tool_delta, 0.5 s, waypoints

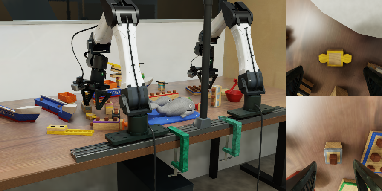R 316 314 1463, 1 100 -2, -30 2 95, 53. L -202 321 1144, -19 97 -17, -65 1 76, 90. Camera 379, 0 24 97, 100 0 0

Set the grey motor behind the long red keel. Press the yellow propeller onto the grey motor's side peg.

R497494498499500501501 L500500500500500500499
